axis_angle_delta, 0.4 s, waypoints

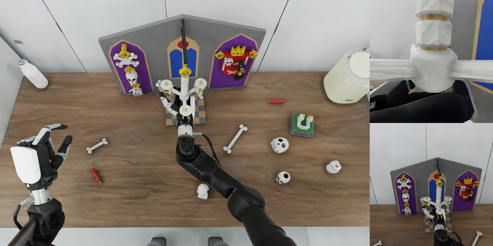R 593 76 121, 46 88 12, 88 -47 -1, 8, tips -6 143 174, -4 170 169, -12 129 110, -34 125 105, -51 127 109. L 399 318 232, 75 -58 -32, 44 9 89, 23, tips 52 134 169, 48 179 163, 41 131 105, 62 128 97, 78 128 96. Camera 149 0 849, 41 0 -91, -1 -100 0

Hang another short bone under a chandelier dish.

right position: -0.8 -1.7 -0.2; rotation: -0.52 -0.39 0.76 0.3; gripper: 0.0; thumb: 0.0 -0.1 0.1; middle: 0.0 0.0 0.0
left position: 0.0 -0.1 -0.1; rotation: 0.99 -0.14 0.03 0.1; gripper: 3.0; thumb: 0.0 0.1 0.0; index: 0.0 -0.1 0.0
